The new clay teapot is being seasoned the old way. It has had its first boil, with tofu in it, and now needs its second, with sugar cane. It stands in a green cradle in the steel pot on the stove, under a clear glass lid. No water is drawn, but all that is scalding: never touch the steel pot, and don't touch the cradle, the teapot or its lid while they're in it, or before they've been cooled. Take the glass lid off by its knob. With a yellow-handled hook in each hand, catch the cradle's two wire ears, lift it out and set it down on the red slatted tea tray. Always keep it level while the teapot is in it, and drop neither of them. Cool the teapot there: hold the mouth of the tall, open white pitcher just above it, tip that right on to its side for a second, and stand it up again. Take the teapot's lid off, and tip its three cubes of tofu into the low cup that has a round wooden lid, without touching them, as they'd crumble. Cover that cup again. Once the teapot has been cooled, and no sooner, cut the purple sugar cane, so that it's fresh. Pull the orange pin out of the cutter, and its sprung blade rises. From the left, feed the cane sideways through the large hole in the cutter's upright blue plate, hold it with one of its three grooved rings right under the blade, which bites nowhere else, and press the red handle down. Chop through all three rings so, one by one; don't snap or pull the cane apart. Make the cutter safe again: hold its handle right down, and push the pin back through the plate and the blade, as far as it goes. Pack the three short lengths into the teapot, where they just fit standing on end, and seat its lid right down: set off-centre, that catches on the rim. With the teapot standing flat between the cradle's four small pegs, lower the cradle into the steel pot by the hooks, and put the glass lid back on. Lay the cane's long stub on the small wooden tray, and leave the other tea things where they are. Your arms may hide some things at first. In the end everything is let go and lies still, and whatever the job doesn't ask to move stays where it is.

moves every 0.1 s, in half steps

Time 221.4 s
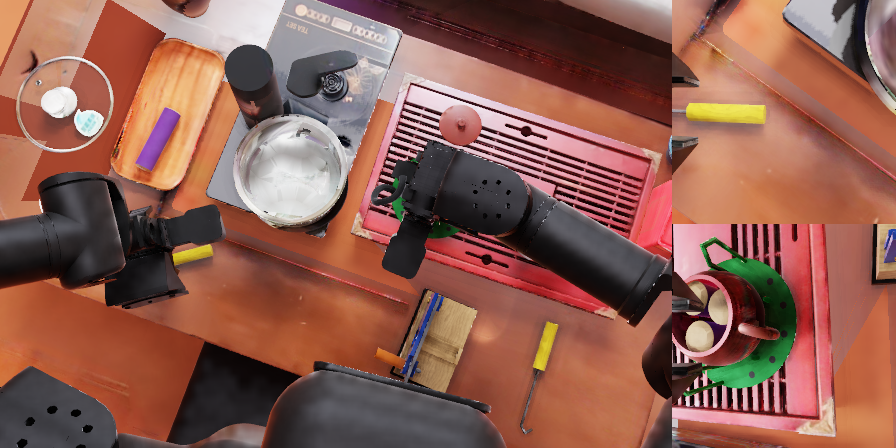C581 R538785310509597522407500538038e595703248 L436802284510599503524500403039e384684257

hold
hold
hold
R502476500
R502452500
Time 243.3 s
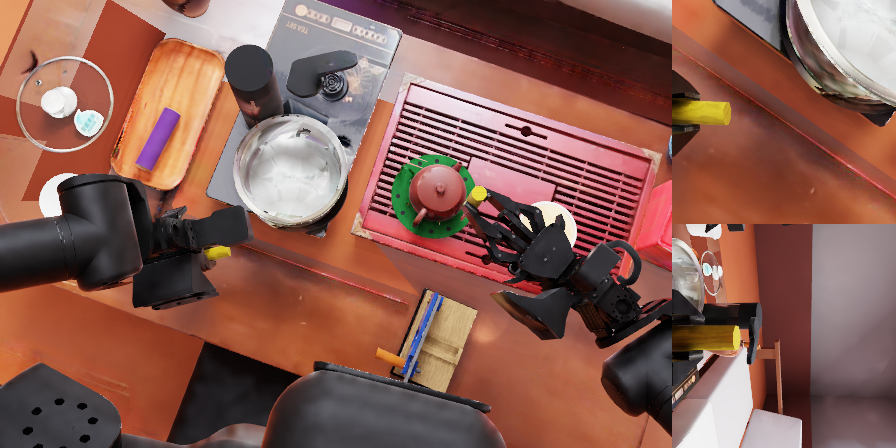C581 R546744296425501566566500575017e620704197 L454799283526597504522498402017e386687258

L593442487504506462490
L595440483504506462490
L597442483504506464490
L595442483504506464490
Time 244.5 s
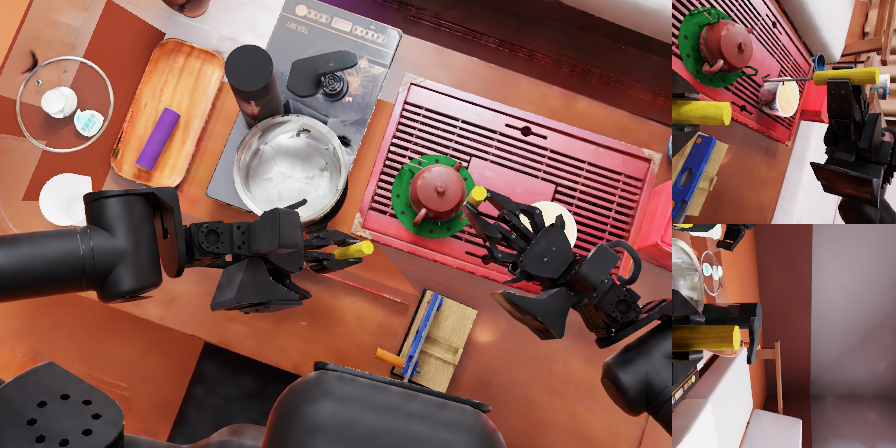C581 R546744296425501566566500575017e620704197 L511762281589546502505495400017e389693259

L569450542504506464490
L554460549503504469490
L540468552502502473490
L530476551501502479490
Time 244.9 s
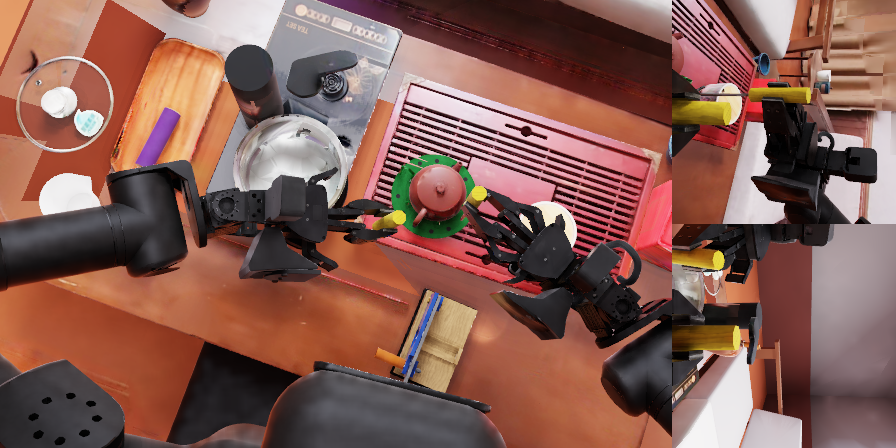C581 R546744296425501566566500575017e620704197 L521753291597525499500497400017e396700263

L530474551502502481490
L528474553504502481490
L525476548502502481490
L517482541501500485490
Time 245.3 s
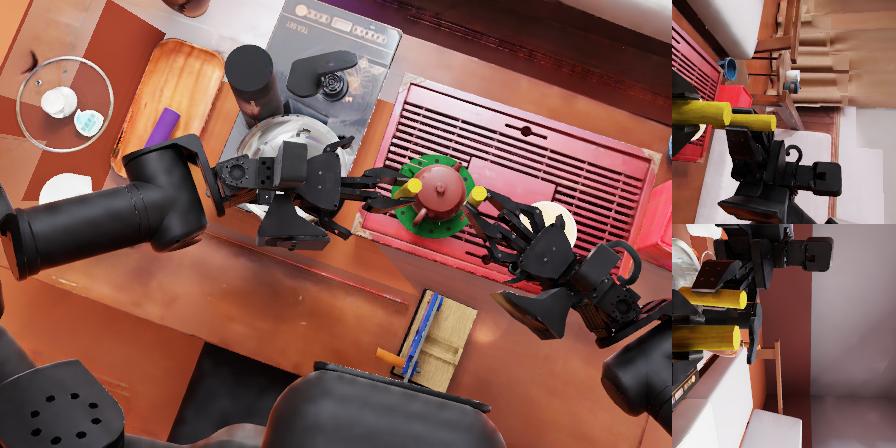C581 R546744296425501566566500575017e620704197 L527747300599511497498499400017e403704266

L510492526500500492490
L511492520501500494490
L512490518500500492490
L510490518500500492490
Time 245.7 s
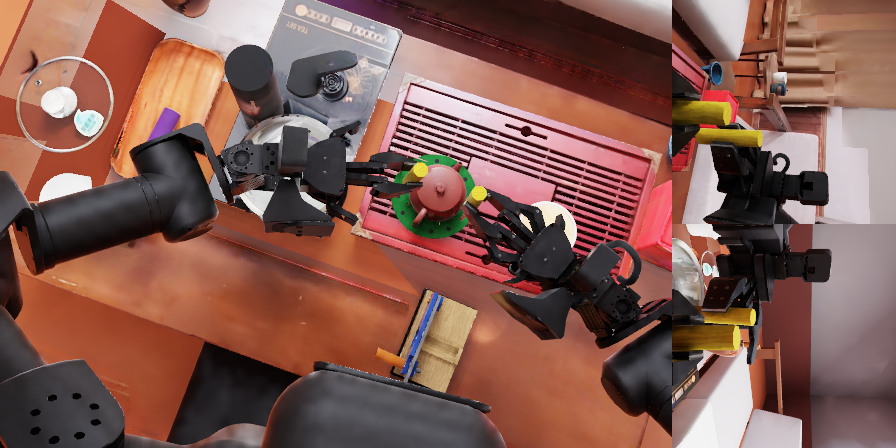C581 R546744296425501566566500575017e620704197 L529745304600505497497499400017e407707268

L507494515501500494490
L507494513
L507494511501502496490
L507494511
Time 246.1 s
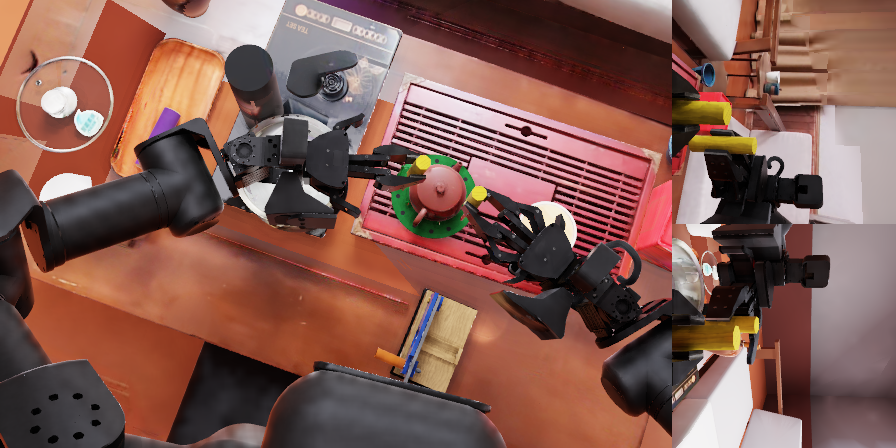C581 R546744296425501566566500575017e620704197 L530745306600502496496500400017e409708268

L507492513501500496490
L507492511
L506494507
L503496503
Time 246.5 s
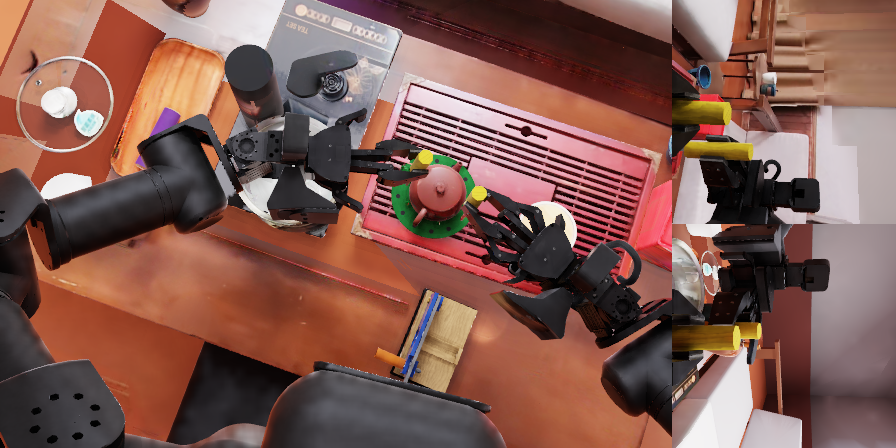C581 R546744296425501566566500575017e620704197 L531744307600501496496500400017e410709269

L502496502
hold
hold
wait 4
R500516500 L498518502
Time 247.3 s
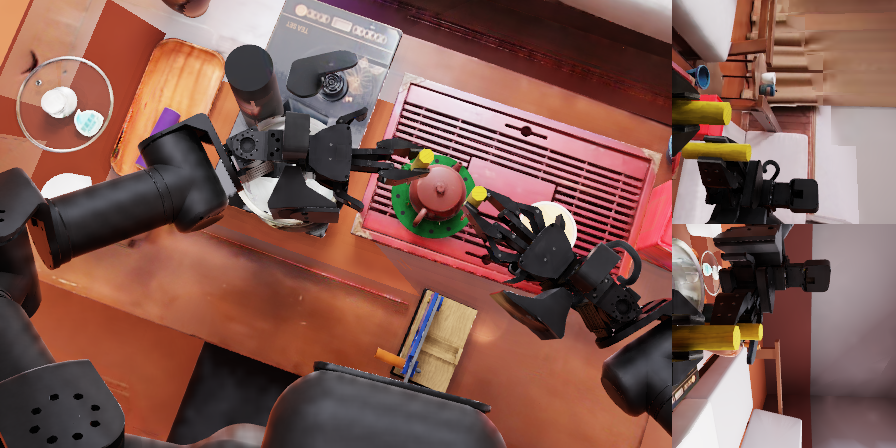C581 R546744297425500566566500575017e620705197 L531744308600501496496501400017e411709269

R500532500 L498534502
R502544500 L496546501
R502548498 L494550499
R502546498 L494550499
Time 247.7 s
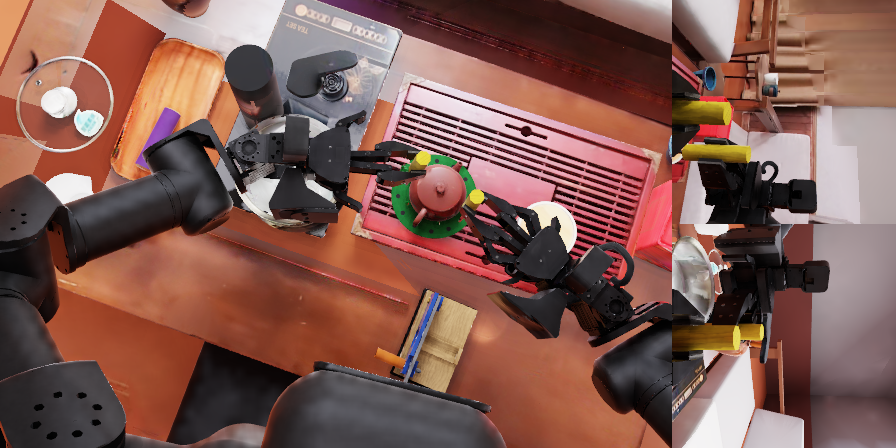C581 R546752297425500566566500575017e616710198 L531751308600500496496501400017e415713268

R500544498 L496550499
R506528509 L500530510
R514512517 L505514521
R518500525 L508502529
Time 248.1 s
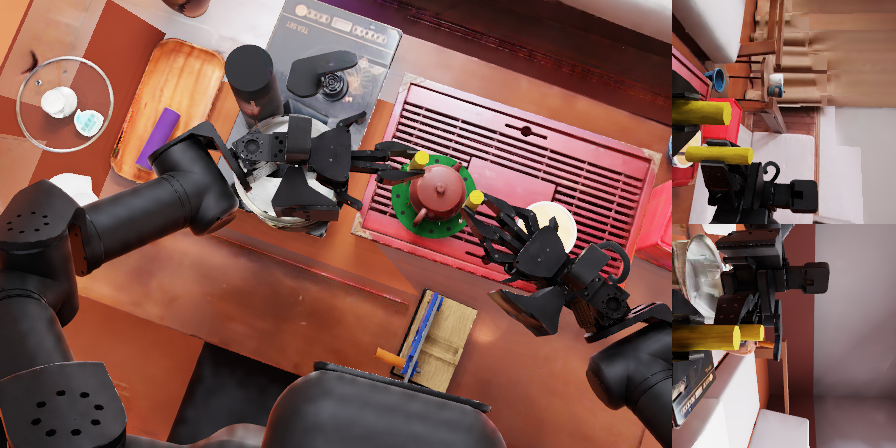C581 R548757298425501566566501575017e614713200 L531757311600501496496500400017e419715268

R518498527 L508500529
R512488518 L504490518
R506478507 L499480506
R500470502 L498474500
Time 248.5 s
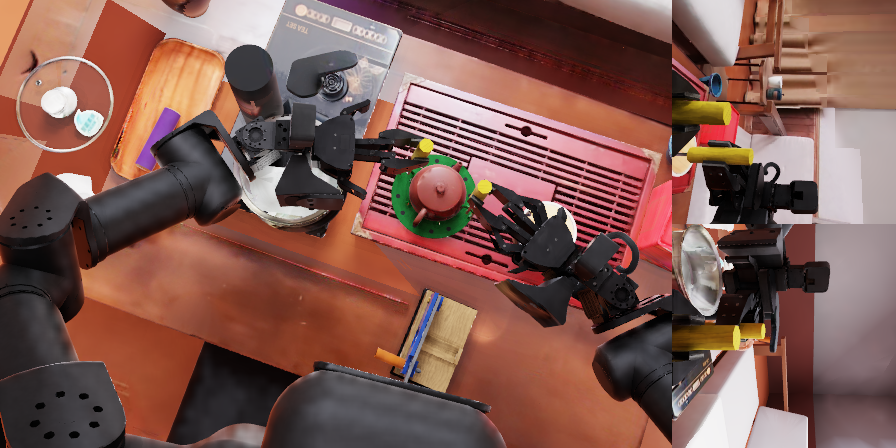C581 R550755301425501566566501575017e615712201 L532754314600501496496500400017e420714269

R498470502 L498474500
R498470500 L497474497
R497472497 L497472495
R498480498 L498484498
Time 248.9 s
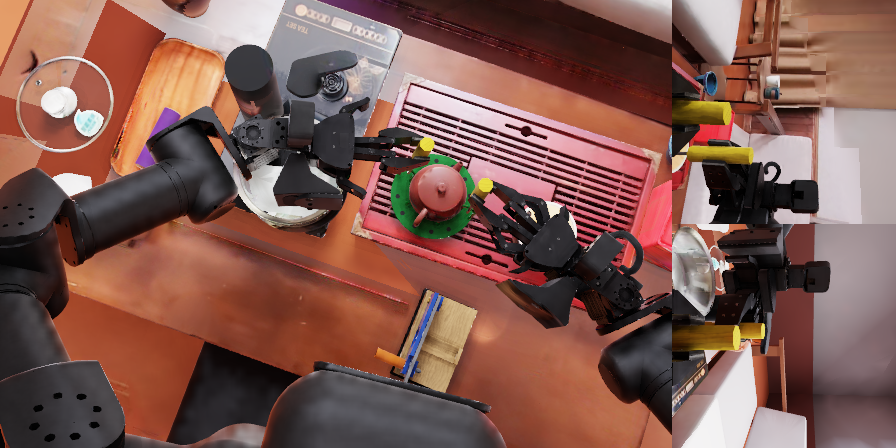C581 R549750300425501566566501575018e617709200 L532750313600501496496500400017e417712270

R500490500 L498494500
R500494502
R500494502
R500494502
R500494502
R500496502
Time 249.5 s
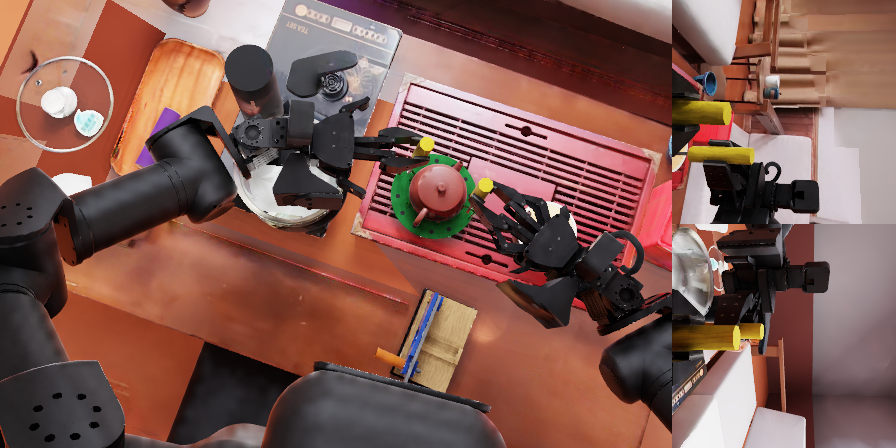C581 R549750300425501566566501575018e618708200 L532750313600501496496500400017e416712270

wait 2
R498484500 L498484500
R496470501 L494472501
R486460503 L486460501
R479456505 L478456503
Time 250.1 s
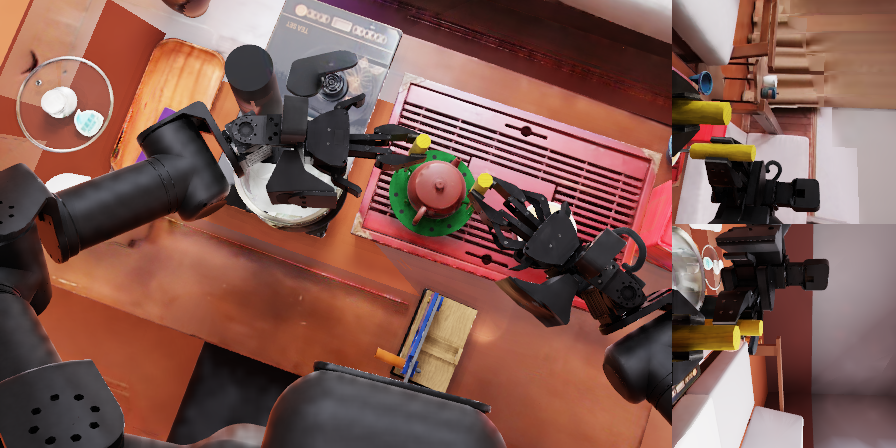C581 R547744301425501566566501575018e620705199 L530744313600501496496500400017e412709270

R472454504 L472452504
R473454506 L472452504
R473456506 L472454504
R471456507 L470454503
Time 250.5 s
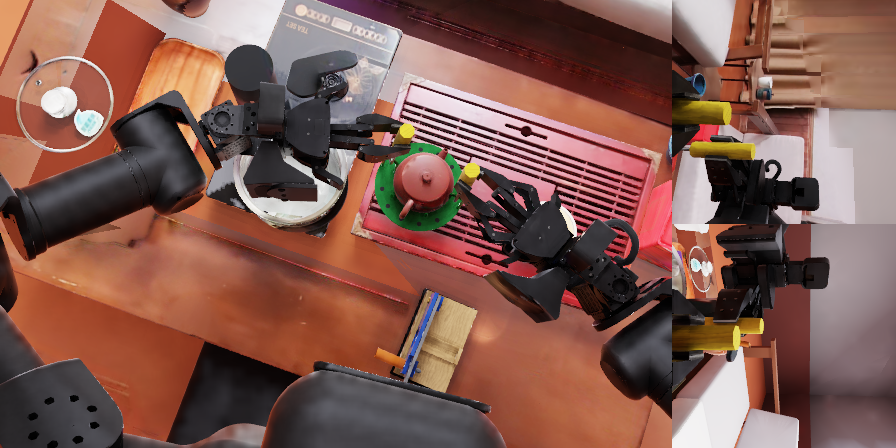C581 R542735302425501566566501575018e622703200 L523735313600501497497500400017e405703269

R464462506 L464462504
R458468505 L460468503
R452478507 L454480506
R448486505 L450488507
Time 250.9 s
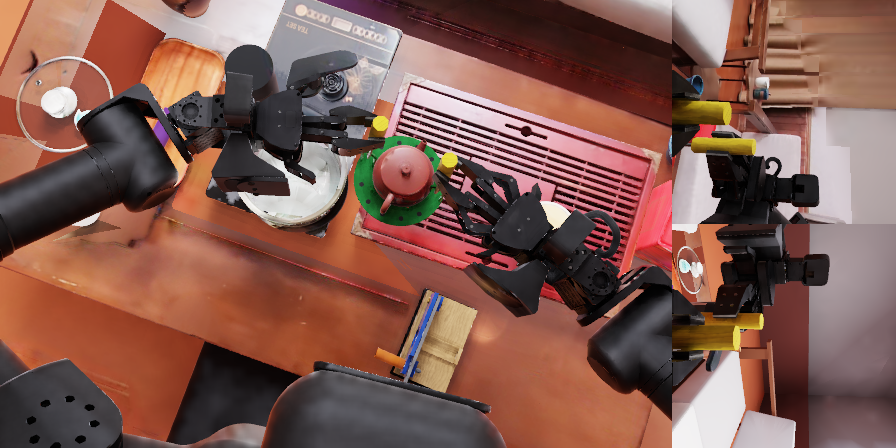C581 R533730304425501566566500575018e621703202 L515729314600501496496500400017e398698267

R446496506 L448496507
R446500506 L448500507
R446500504 L448502507
R444498504 L448502507
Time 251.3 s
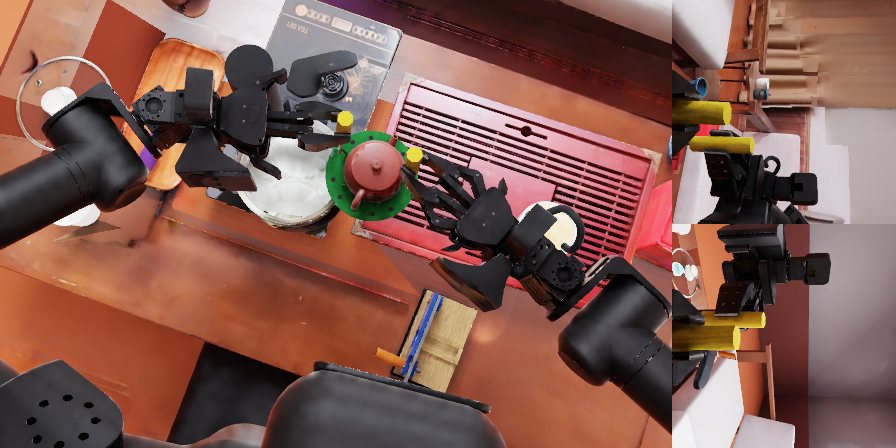C581 R523729305425501566566500575018e617708206 L504729315600501496496500400017e394695264

R444500504 L448502507
R446500506 L448502507
R446498504 L446502508
R444498504 L446502508
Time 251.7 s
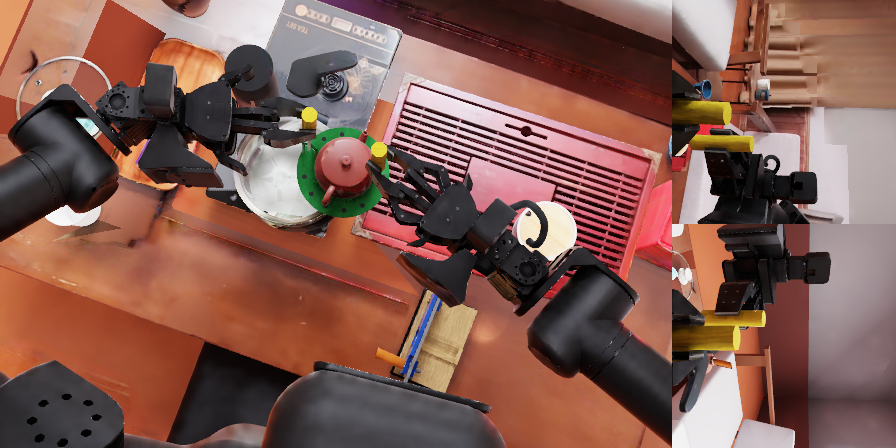C581 R513729307425501566566500575018e612713210 L494729316600500496496500400017e390692261

R444500504 L446502508
R444500506 L448502507
R448502505 L450504507
R456500504 L456502506
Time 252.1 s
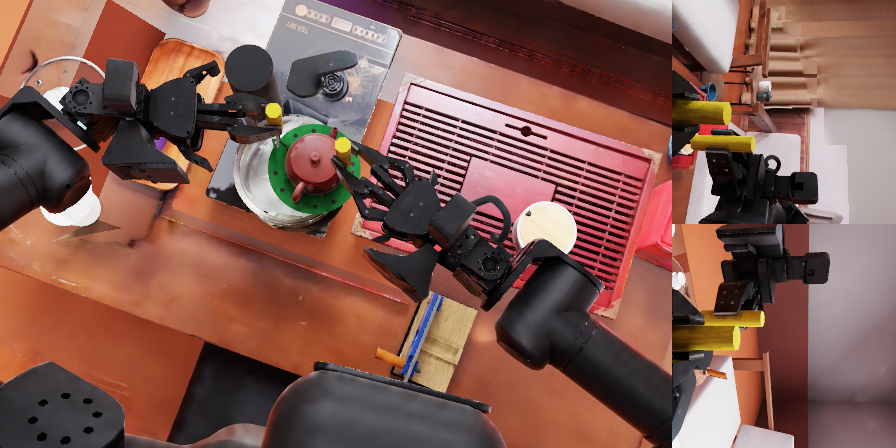C581 R503729308425501566566500575018e607717214 L483729318600501496496500400017e388690259

R466502504 L468502503
R472502502 L474502504
R476504501 L478502503
R478502501 L480502502
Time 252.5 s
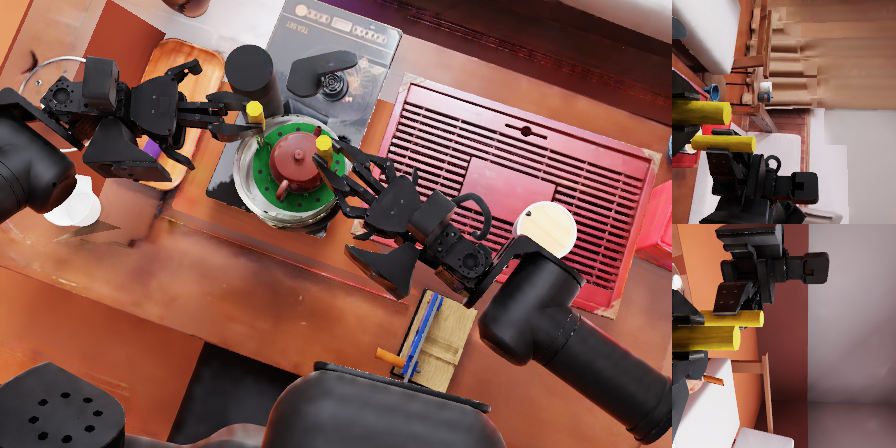C581 R497729309425501566566500575018e604719216 L478729318600501496496500400017e386689258

R482502502 L484502502
R484502502 L486502501
R488504501 L490502500
R492508500 L494506501
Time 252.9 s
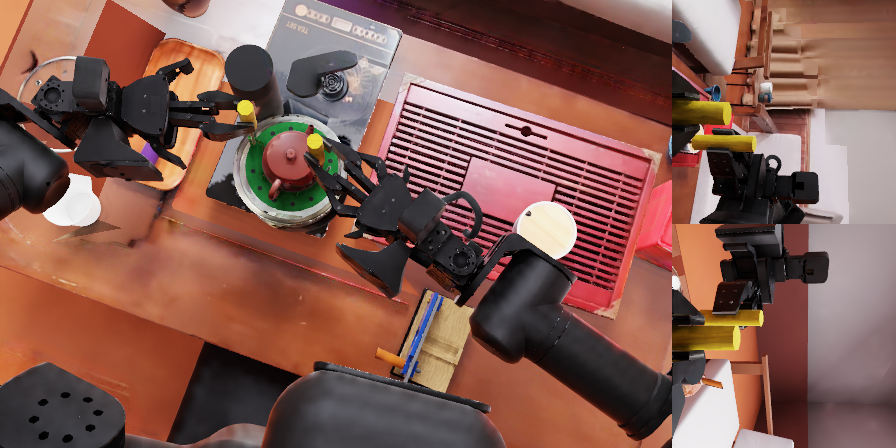C581 R495729309425500566566500575018e602720217 L476729318600501496496500400017e386689257

R494510499 L496510501
R493512497 L496512501
R495510497 L496508499
R495508497 L498506498
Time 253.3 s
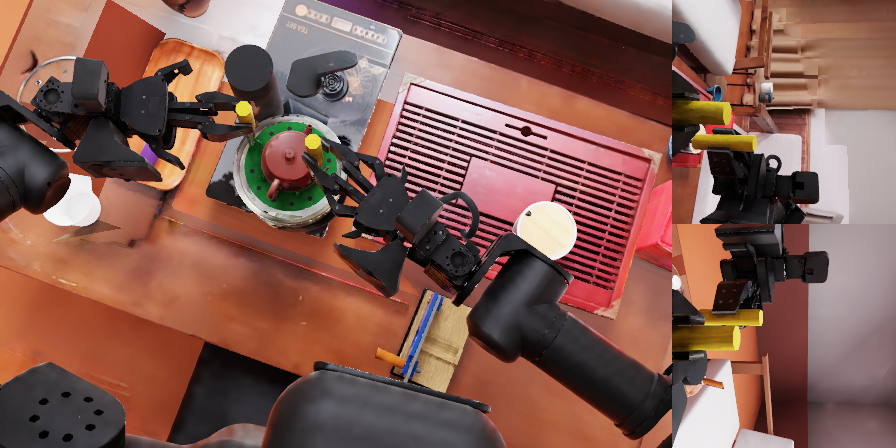C581 R495730309425500566566500575018e601720218 L475730319600501496496501400017e386689258

R498506498
R497504497
R497504497
R497504497
R498504498
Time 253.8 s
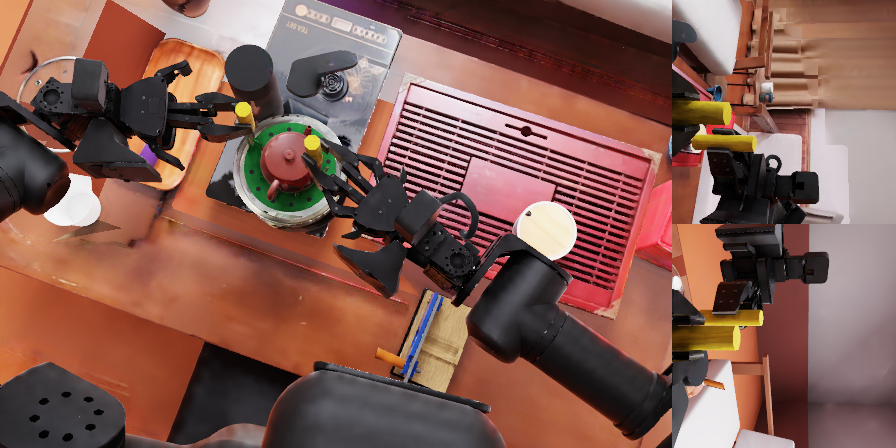C581 R495731309425501566566500575018e601720217 L475731318600501496496500400017e386689257

hold
hold
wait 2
R500504500 L500504500
R500510500 L500510500
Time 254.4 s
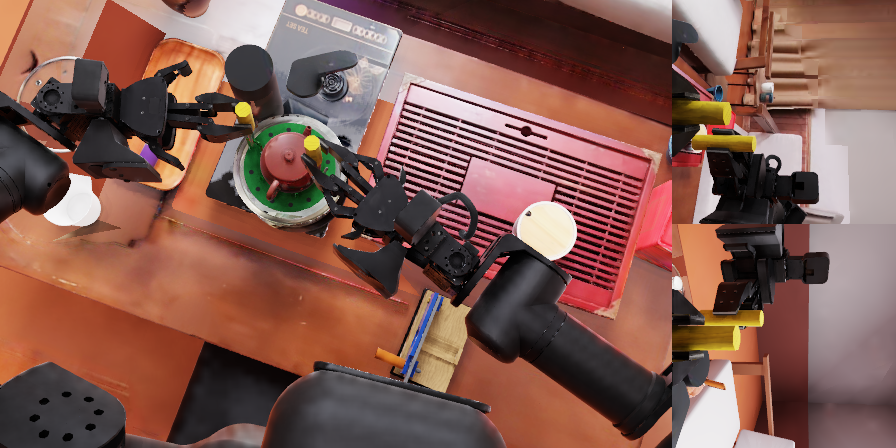C581 R494732309425500566566500575018e601721217 L475731318600501496496500400017e387690258

R500514500 L502512500
R500512500 L502512500
R500508500 L500510500
R500508500 L500510498
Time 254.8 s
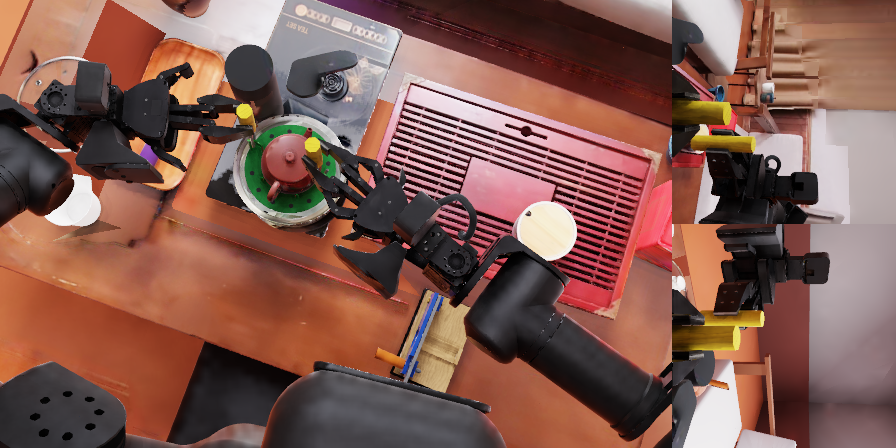C581 R495734309425501566566500575018e600721217 L475734319600501497497500400017e388691258

R500510498 L500510498
R500510498 L500510498
R498506500 L500506500
hold
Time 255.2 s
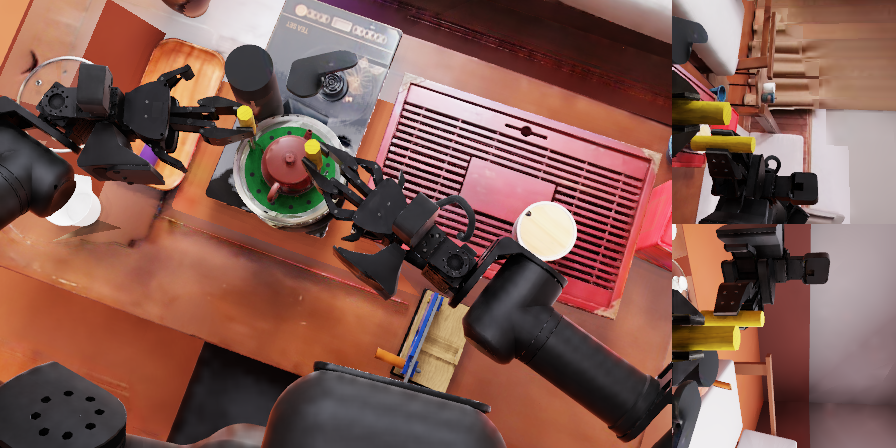C581 R494735309425501566566500575018e600722217 L475735319600501497497500400017e388692258

hold
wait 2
R500510500 L502510500
R500522500 L502522500
R500528500 L502528498
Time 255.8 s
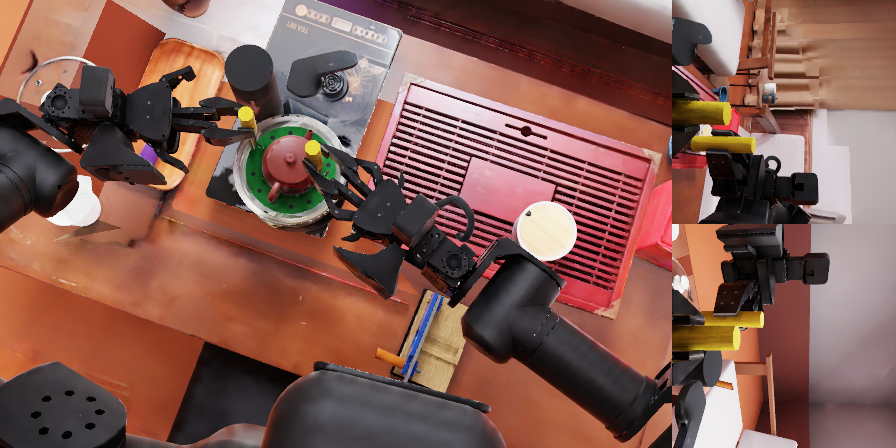C581 R494738309425500566566500575018e599722217 L475738319600501497497501400017e389694259

R500528498 L500530498
R500528500 L500528498
R500528500 L500528498
R500528500 L500528498
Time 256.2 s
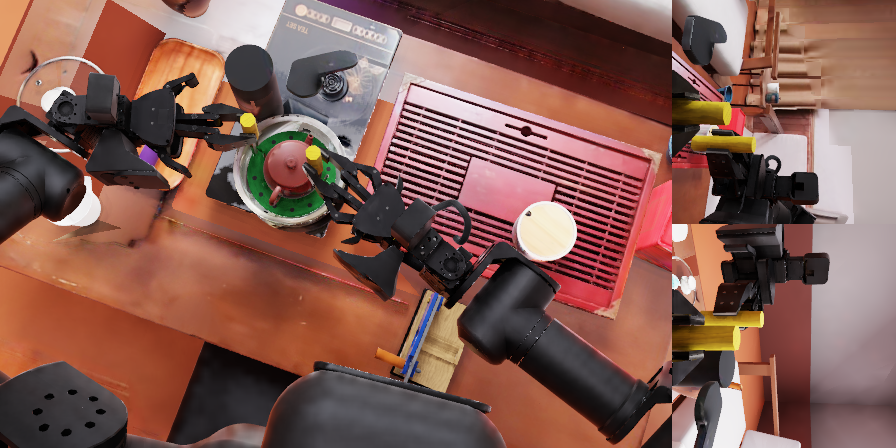C581 R494743309425500566566500575018e597724216 L475742319600501496496501400017e392697259

R500528500 L500528500
R500528500 L500528500
R500528500 L500528500
R500530500 L498528500
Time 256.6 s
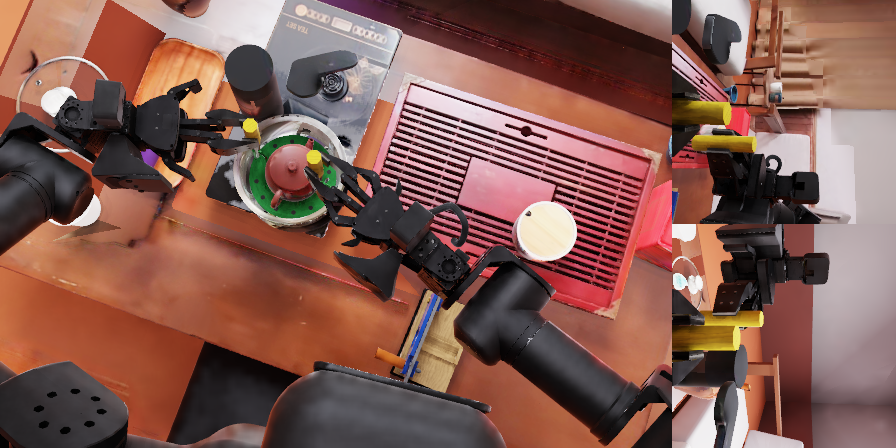C581 R495748309425501566566500575018e595725216 L475748318600501496496501400017e395701260

R500530498 L498530498
R500530498 L498530498
R498530498 L498530498
R494524491 L495520489
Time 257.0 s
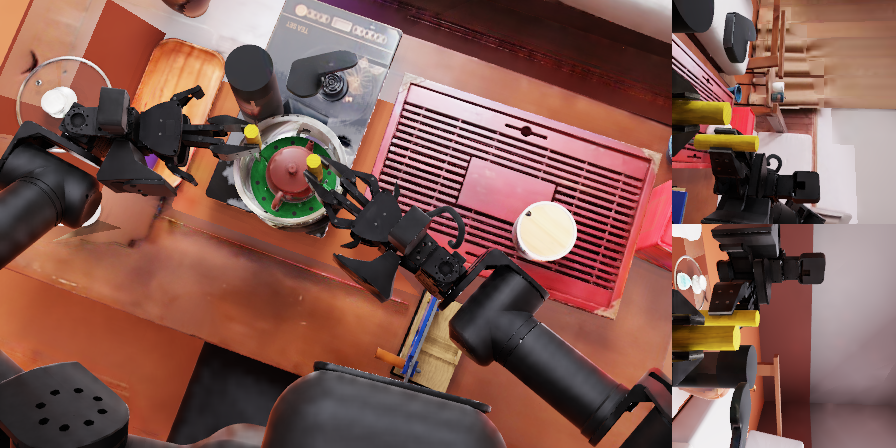C581 R494753309425500566566500575018e592727216 L475754318600500496496501400017e398705260

R489516480 L493508479
R487506476 L492502473
R484504475 L493504471
R492490483 L496488482
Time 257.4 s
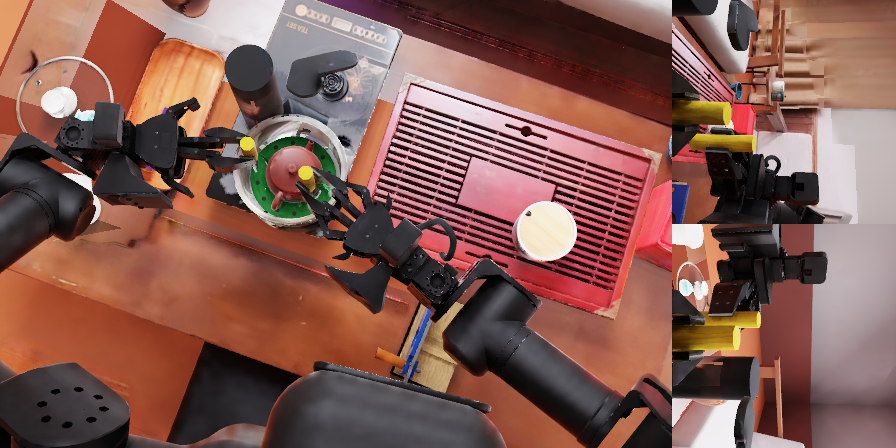C581 R491753305425500566566500575018e592727214 L474754314600500497497501400017e395703258

R498474492 L498472492
R502460500 L500460498
R502454502 L502456498
R503456503 L502456498
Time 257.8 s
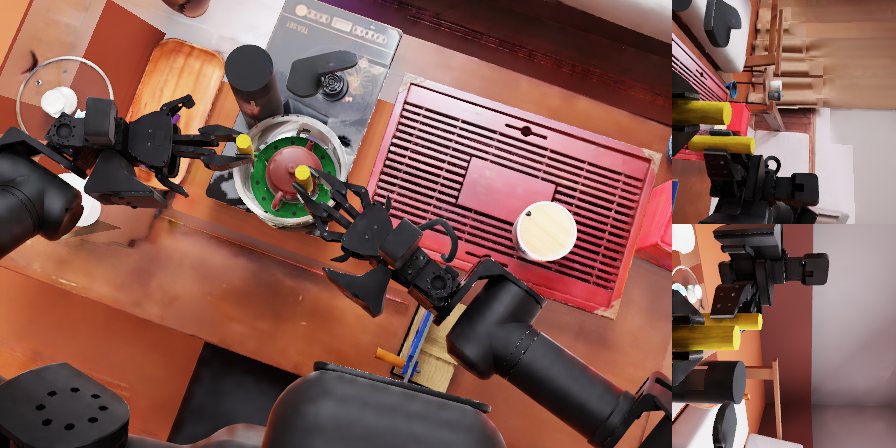C581 R491747304425500566566501575018e595726214 L474747313600501497497500400017e391698257

R503458503 L502458500
R503476503 L502476500
R502492502 L502492500
R502504502
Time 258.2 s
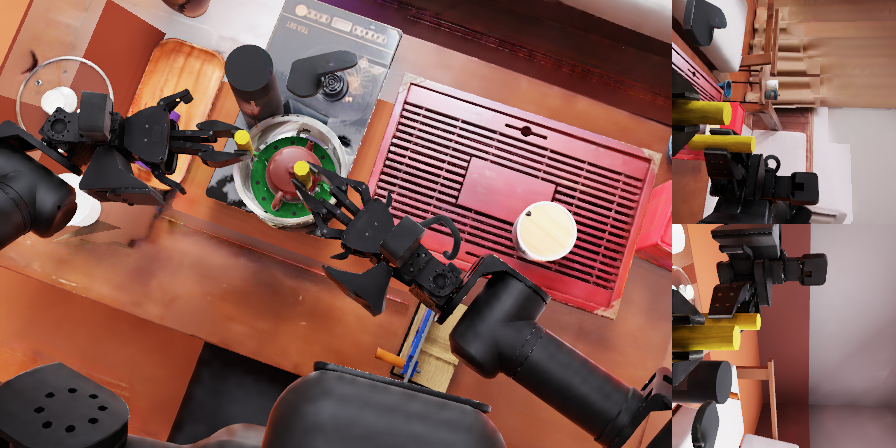C581 R491742304425500566566500575018e597724214 L474742313600500496496500400017e389695256

R502504502
hold
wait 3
R504498499e507496503
R515496493494504499490e524484505
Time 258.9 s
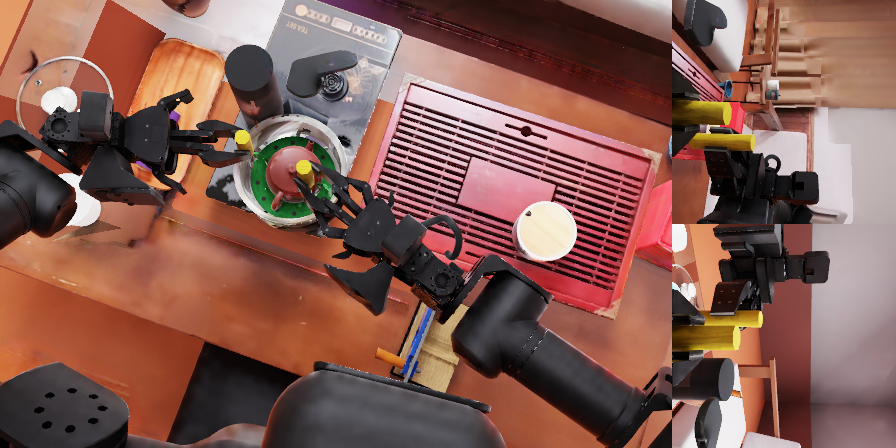C581 R492742304426501567567501574018e599723214 L474742313600501496496500400017e388695256

R527498484484506500490e544468506
R538504469475510497490e561450509
R554514457466514493490e573434506
R568528440459516489490e578422499
